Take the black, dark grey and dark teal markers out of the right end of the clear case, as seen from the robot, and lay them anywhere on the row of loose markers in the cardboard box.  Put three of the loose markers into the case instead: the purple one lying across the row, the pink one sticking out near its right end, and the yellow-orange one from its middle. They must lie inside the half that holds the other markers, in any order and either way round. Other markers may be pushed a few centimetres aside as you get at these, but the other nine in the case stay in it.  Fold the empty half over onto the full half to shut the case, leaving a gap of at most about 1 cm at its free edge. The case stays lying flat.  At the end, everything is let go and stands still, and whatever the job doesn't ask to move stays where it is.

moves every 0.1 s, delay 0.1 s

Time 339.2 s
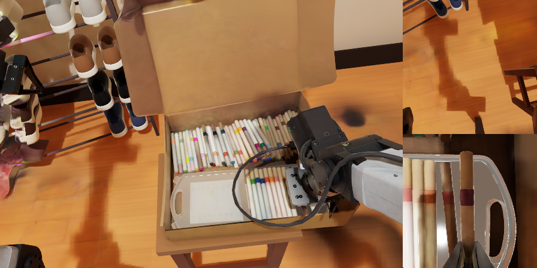C551 R541637324506593537599492505009 L403578354507588547599500484098

hold
hold
R500498501
R500498500
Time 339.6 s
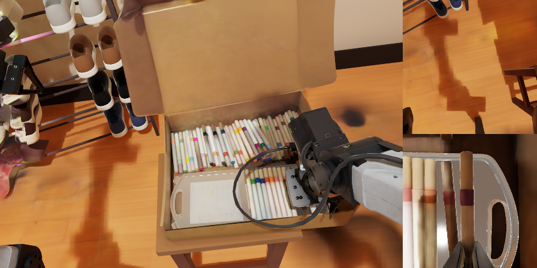C551 R541637324505593537600492506009 L403578354507588547599500484098

R500498500
hold
hold
hold
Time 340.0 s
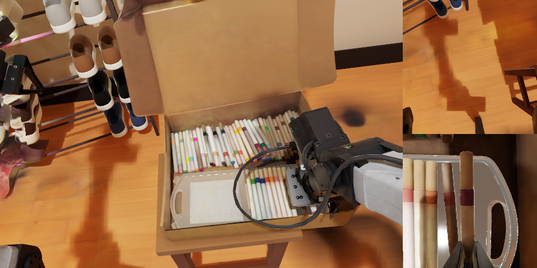C551 R541637324505593537600493506009 L403578354507588547599500484098

hold
R501505499
R501511498
R500513497
R499512499
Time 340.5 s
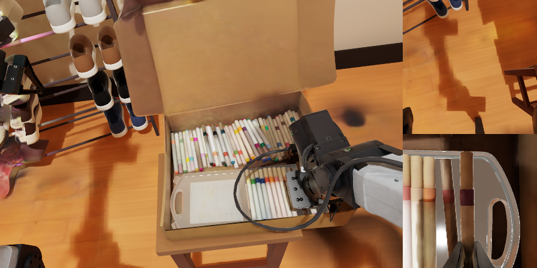C551 R541639324505593537600493506009 L403578354507588547599500484098

R497508502
R496507503
R497506502
R498506501
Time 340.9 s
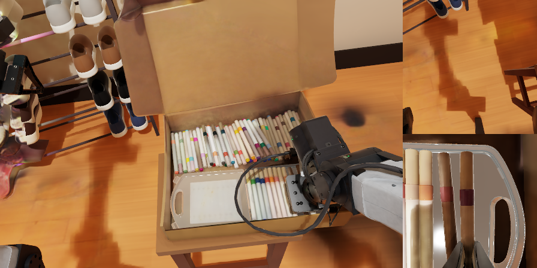C551 R541641324504592538600493506009 L403578354507588547599500484098

R498506500
R498506500
R498506499
R499505499
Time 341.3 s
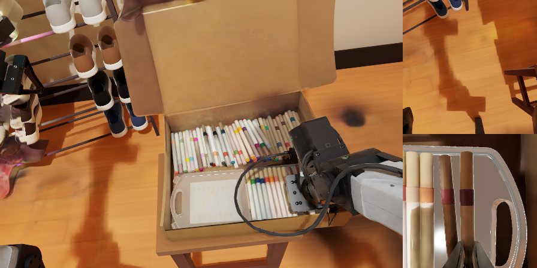C551 R541641324504592538600493506009 L403578354507588547599500484098

R500503499
hold
hold
hold
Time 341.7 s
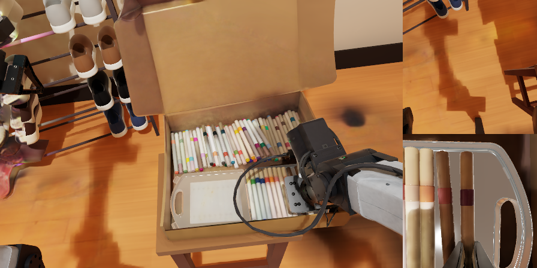C551 R540642324504593537600493506009 L403578354507588547599500484098

R500500500500501500514
R500500500500500500506
hold
hold
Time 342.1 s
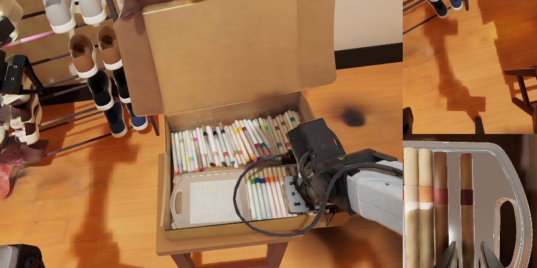C551 R540642324505593537600493505017 L403578354507588547599500484098

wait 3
R500487498
R500473496
R496459502
R490448510501499501500
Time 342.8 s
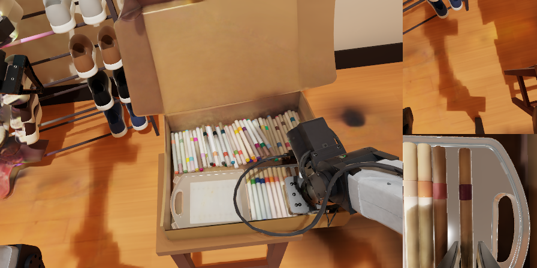C551 R540640323505593536600492505015 L403578354507588547599500484098

R477460529499496502500
R468479540495493502500
R461498549492491502500
R457503552491489502500
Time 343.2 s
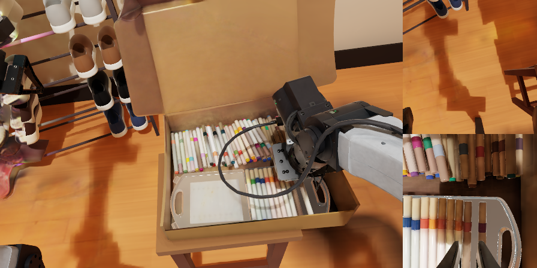C551 R533628335502592538599494509015 L403578354507588547599500484098

R456498553493489503500
R455493555495488504500
R463497542495490504500
R472502528494491503500
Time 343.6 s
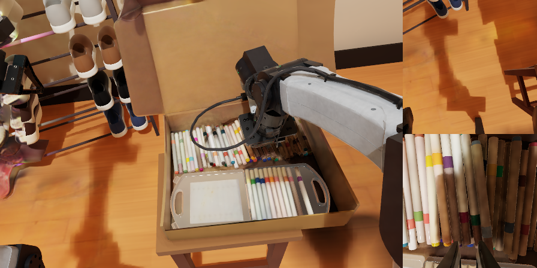C551 R519629356497594534598496519015 L403578354507588547599500484098

R483513511494493502500
R489520503495495501500
R493516498496497501495
R494510498497497501495
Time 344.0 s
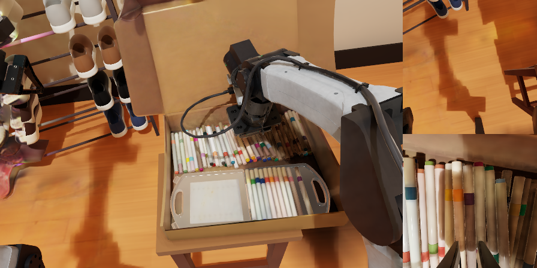C551 R514633362495595530597498524014 L403578354507588547599500484098

R495505498498498501500
R496503499
R496503499
R496503499
R497502499
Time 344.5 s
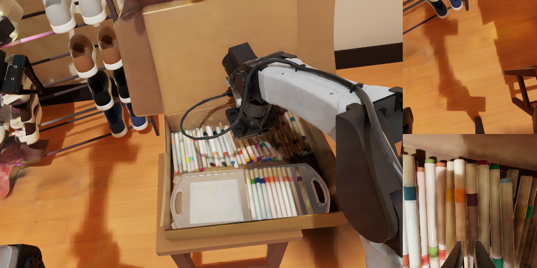C551 R513635362495595529597498524011 L403578354507588547599500484098

R498500499
hold
hold
hold
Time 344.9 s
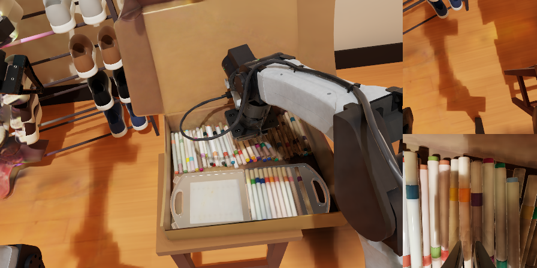C551 R513635361493596528597499525011 L403578354507588547599500484098

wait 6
R499500500
R499501500
R499502499
R498503499
R499505499
R499506499
R499509500
R500512500
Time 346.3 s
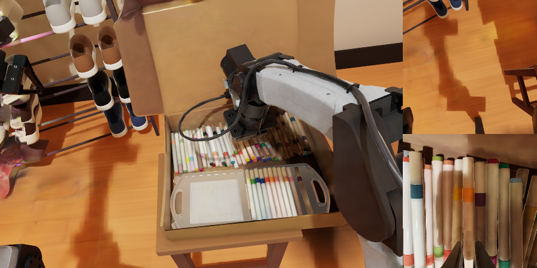C551 R512635361493596528597499526011 L403578354507588547599500484098

R500514499
R500517498
R500518498
R500517499
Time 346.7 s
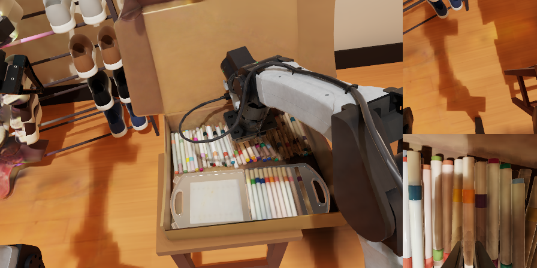C551 R512637361493596529597499526011 L403578354507588547599500484098

R500515499
R501513499
R500511499500500500506
R501510499499501500506
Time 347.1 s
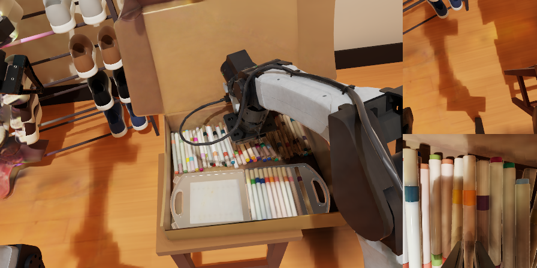C551 R512638362493595529596499526012 L403578354507588547599500484098

R501510498
R501510498
R501509498
R501507498
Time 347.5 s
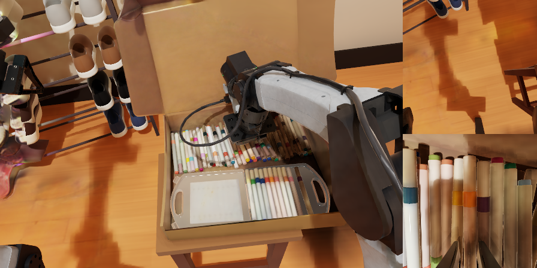C551 R511639362493595529596499526016 L403578354507588547599500484098

R502507497
R503505498
R503502499
R503499500
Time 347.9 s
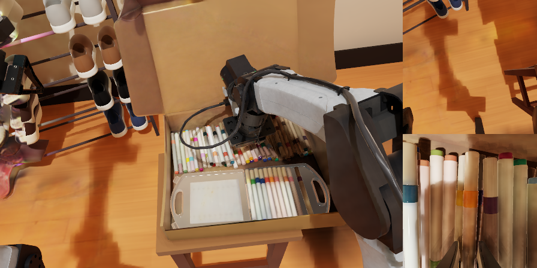C551 R511641361492596528596500526016 L403578354507588547599500484098

R503498500
R502498500
R502498500
R502498500
R502498500
R501498500
R501498500
R501498500
R502498501
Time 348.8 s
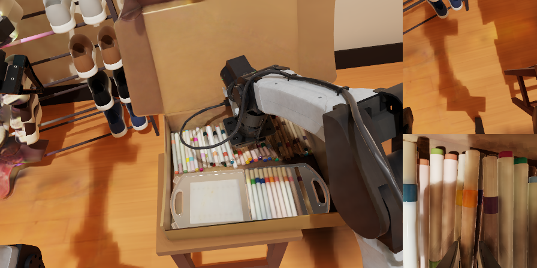C551 R511641361492596528597500526016 L403578354507588547599500484098

R501498501
R501498501
R500498501
R500498501501500500495
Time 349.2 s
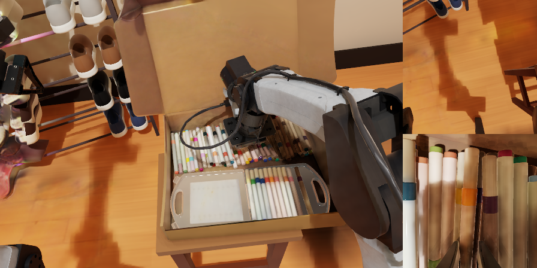C551 R511641361493596527597500526016 L403578354507588547599500484098

R500498501501500500495
R500498501501499501494
R499498501501499501495
R498498500501499501495
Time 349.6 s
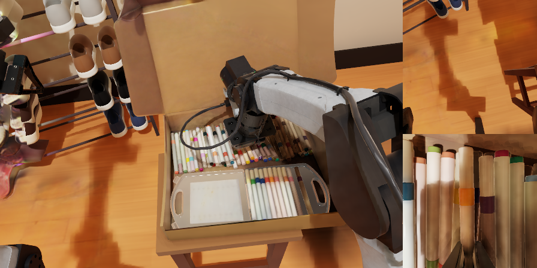C551 R512641361494596528597499526010 L403578354507588547599500484098

R498498500501499502495
R498498500501499502495
R497498500501499502506
R498485496
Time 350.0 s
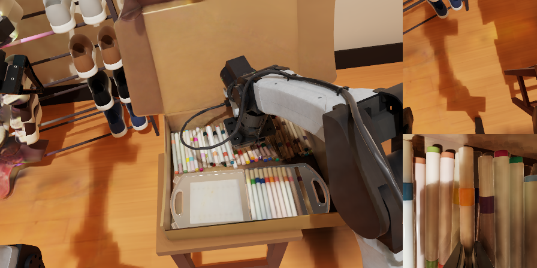C551 R512641361494596528597499526009 L403578354507588547599500484098

R499472492
R505459483500500501500
R510451476501501500500
R526463463501505497500
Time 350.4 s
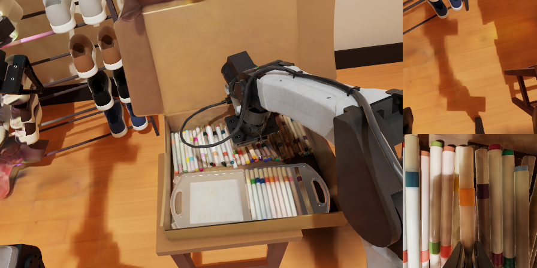C551 R513633357494596529597499526009 L403578354507588547599500484098

R540481450500509495500
R553499439498512492500
R558505442499514491500
R555502450502514491500
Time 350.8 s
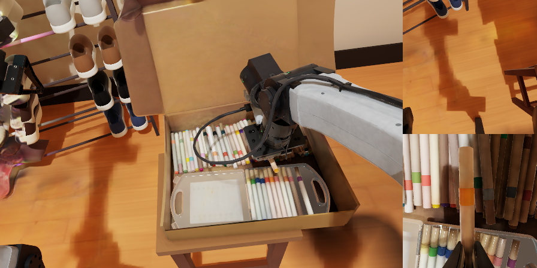C551 R525629341500596528598494520009 L403578354507588547599500484098

R551499455504514491500
R539503469504511493500
R530510480504508495500
R517519493503505497500
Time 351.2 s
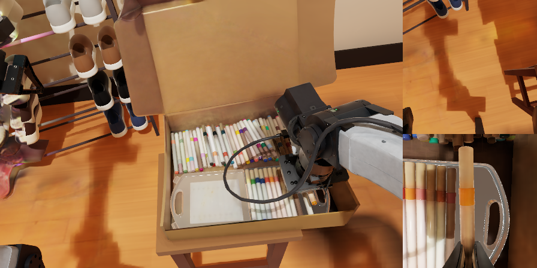C551 R540631325511596528599486509009 L403578354507588547599500484098

R509526500503504498500
R503516507504502499500
R501507510504502500500
R501501510503502500500
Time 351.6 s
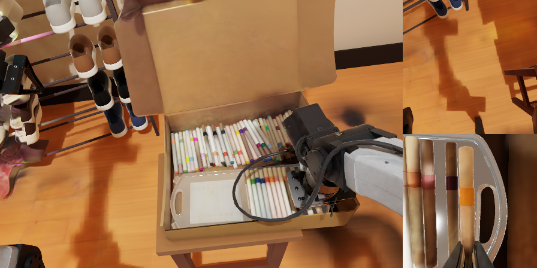C551 R543637322513595528599485507009 L403578354507588547599500484098

R501501507
R502502505
R502502505
R502501504
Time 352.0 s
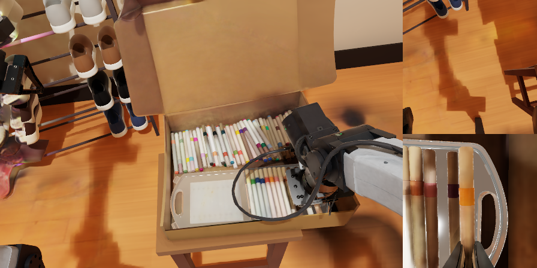C551 R543637323513595529599485506009 L403578354507588547599500484098

R501500503
R500498503
R500498503
R500498502
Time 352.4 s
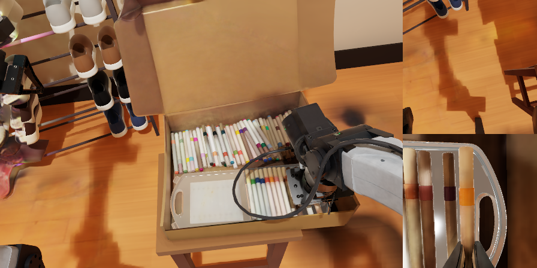C551 R543638323514595529599484505009 L403578354507588547599500484098

R500498502
R499498502
R499498501
hold
hold
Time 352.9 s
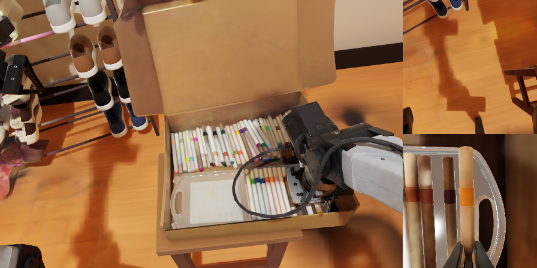C551 R543637324514595529599484505009 L403578354507588547599500484098

hold
R500505499
R500511499
R499513498
R500516496
R499516494
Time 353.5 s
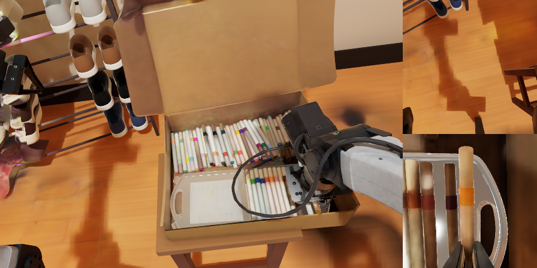C551 R543639325513594530599485504009 L403578354507588547599500484098

R499515494
R499512495
R500510495
R500508494
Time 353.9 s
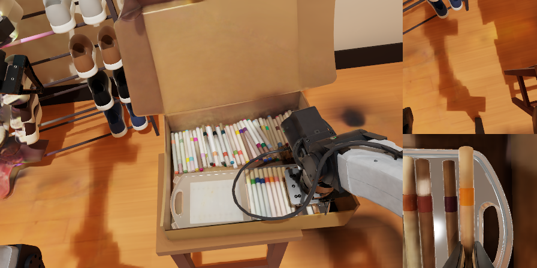C551 R543641325513594531599485504009 L403578354507588547599500484098

R500508493
R500508493
R500508493
R500507493
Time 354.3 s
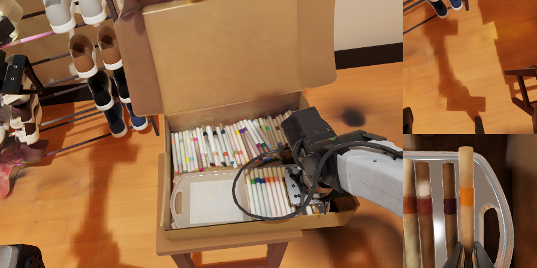C551 R543641325514594531599485503009 L403578354507588547599500484098

R500506493
R500505492
R500505492497499500500
R500504492497499500500
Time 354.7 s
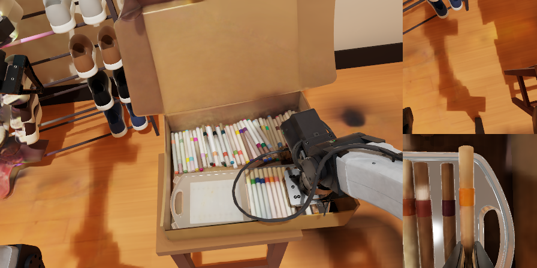C551 R543642326514594532599484503009 L403578354507588547599500484098

R500503493497499500500
R499502494
R499501495
R499501495
R500501496
R500501496
R500501496
R500501496
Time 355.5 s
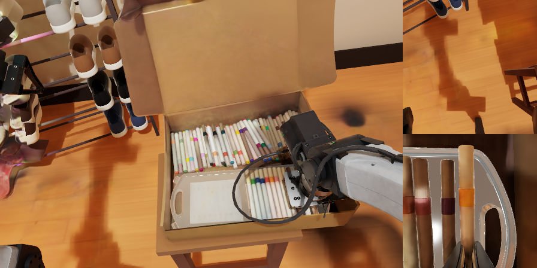C551 R543642325514594532599484503009 L403578354507588547599500484098

R500501497
hold
R500498505
R500497506
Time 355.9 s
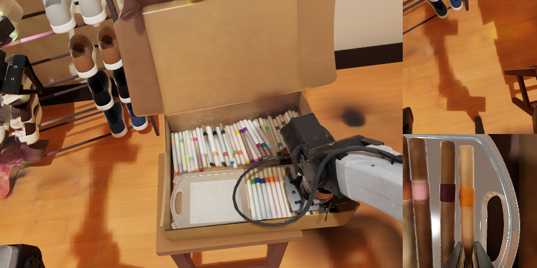C551 R543643323514595528599484505009 L403578354507588547599500484098

R500497506503500500514
R500498506502500500506
R500498504
R501499505
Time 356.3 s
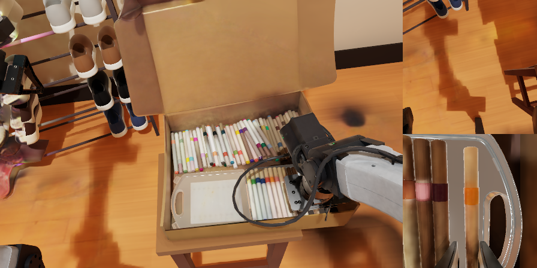C551 R543643322514595528599484505017 L403578354507588547599500484098

R501498505
R501498505
R500498505
R500484503
R500469501
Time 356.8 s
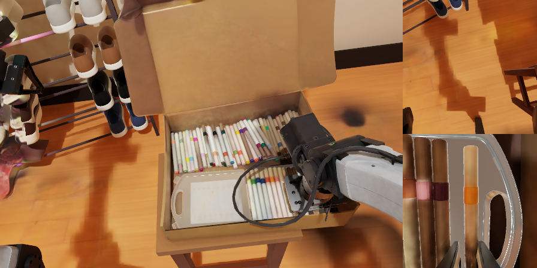C551 R543643322514595528599484505016 L403578354507588547599500484098

R493456502502499500508
R485447505503497500508
R474459507501483501505
R468476507498471500500
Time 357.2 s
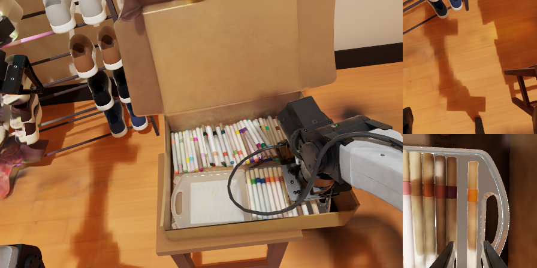C551 R540633324512595529598484509023 L403578354507588547599500484098

R461490508495462500500
R451496513493456501500
R443496518494453502500
R441493519495452503500
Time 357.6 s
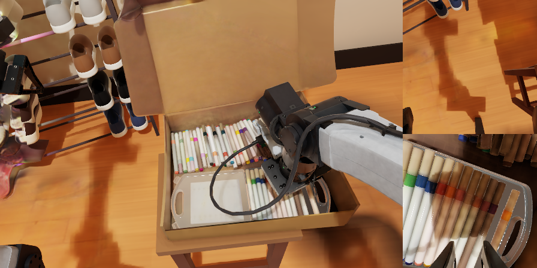C551 R529630327504597526589485543023 L403578354507588547599500484098

R441493518495451503500
R441493517494451504500
R441494515494451504500
R442494513493451503500
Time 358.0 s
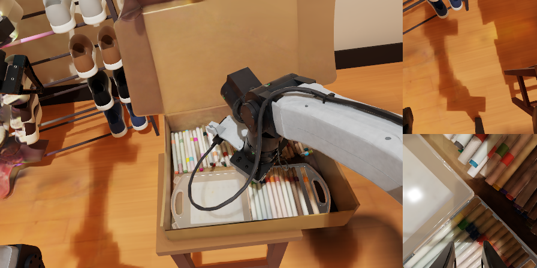C551 R511630335492598518560490579023 L403578354507588547599500484098

R446495508493450503500
R450495506492450503500
R461500500492460502500
R469504497493469502500
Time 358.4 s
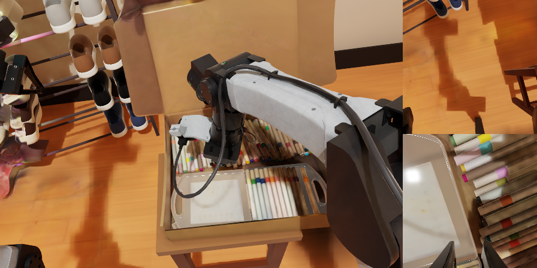C551 R492630343484598507513495599023 L403578354507588547599500484098

R480514491494480502500
R487521491495488502500
R491515493497494502495
R493510494497497502495
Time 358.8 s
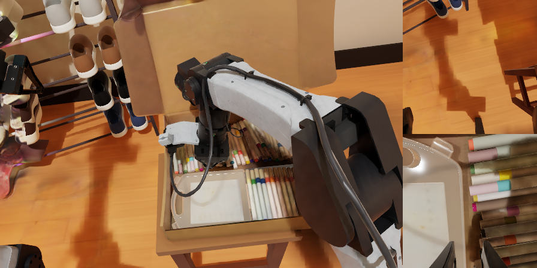C551 R489635341484599500498500600021 L403578354507588547599500484098

R492504496498498503492
R492502497499498503495
R492502496499498503500
R493502496498499502500
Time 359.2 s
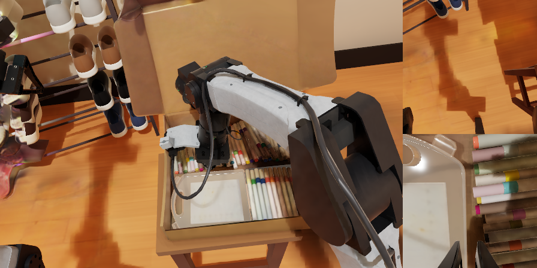C551 R489635341484599500497500600014 L403578354507588547599500484098

R494502496
R496501497
R498500499
hold
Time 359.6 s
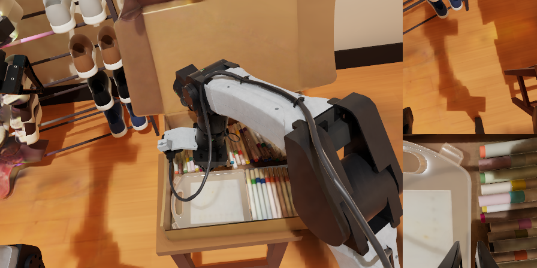C551 R487636340482598498496501600014 L403578354507588547599500484098

R500498501
R500498501
R500498501
R500498502
R500498502
R500498502
hold
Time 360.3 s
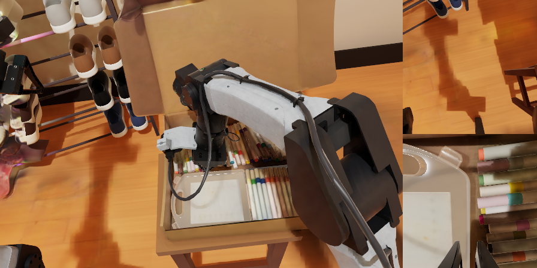C551 R487636341482598498496501600014 L403578354507588547599500484098

hold
R502501499
R501501499
hold
R501506499
R501512499500502500500
R501516498
R501518498
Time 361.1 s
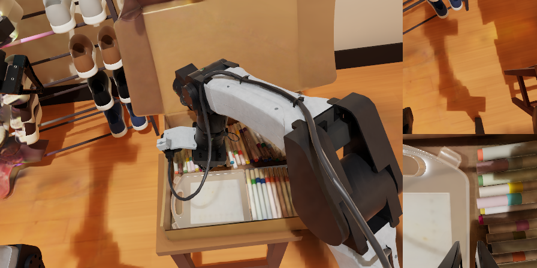C551 R487637340482598498497502600014 L403578354507588547599500484098

R499515501
R498514503
R498511502
R499508501
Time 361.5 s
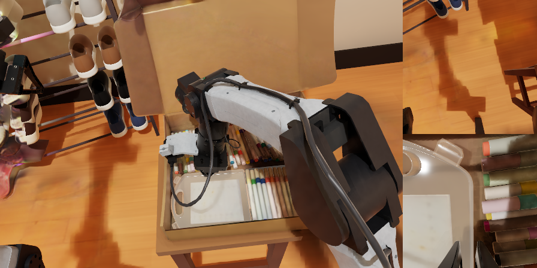C551 R487641340482598498498502600014 L403578354507588547599500484098

R499506501
R499505500
R500505499
R500505499
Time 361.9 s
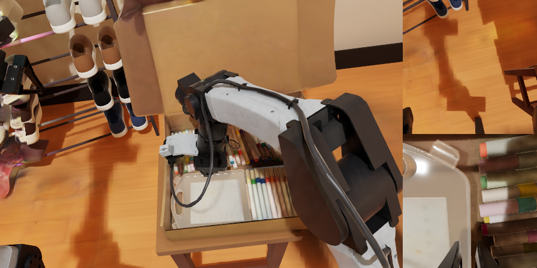C551 R487641340482598498498501600014 L403578354507588547599500484098

R500504499
hold
hold
hold
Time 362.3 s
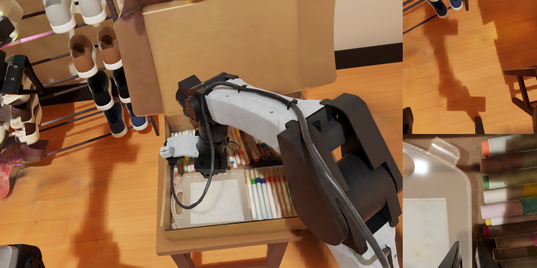C551 R487643340482598498498501600014 L403578354507588547599500484098

hold
R500500500500500500495
R500500500500500500495
R501500500500500500495
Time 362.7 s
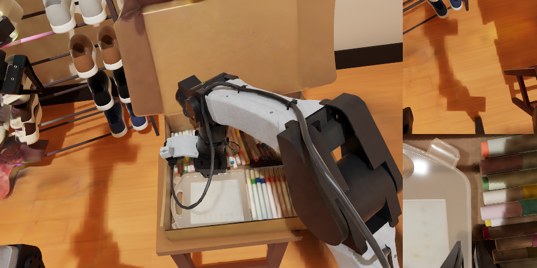C551 R487643340482598499498501600009 L403578354507588547599500484098

R501500500500500500495
R501500499500500499495
hold
hold
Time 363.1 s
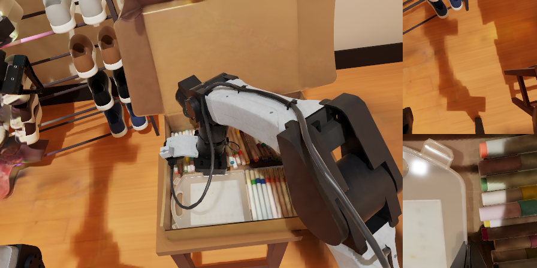C551 R487643340481598499498501600002 L403578354507588547599500484098

hold
R501495500500500505506 L515504496497500495460
R501490500500500512500 L530508493495501490460
R501483499499500520500 L550515488490501483460
R498476499498501528500 L562520483487501477460
